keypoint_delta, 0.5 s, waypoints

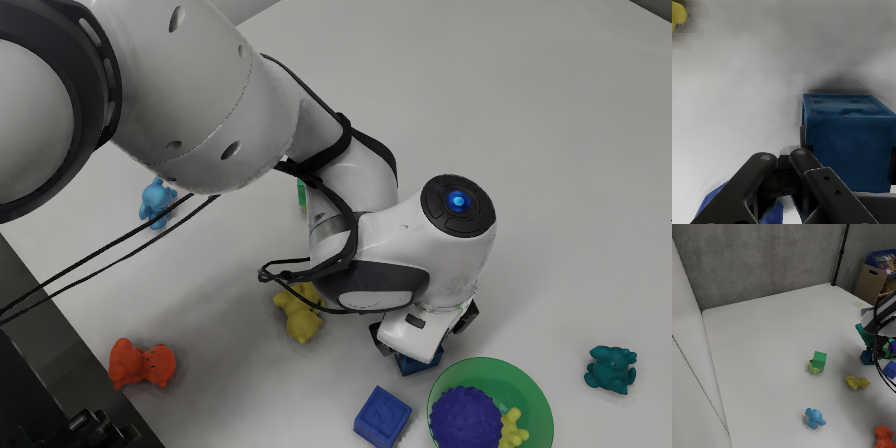R 109 797 312, 0 100 0, 95 0 31, 48. Camera 831, 0 84 54, 100 0 0

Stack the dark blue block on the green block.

R475429547538500512462500486
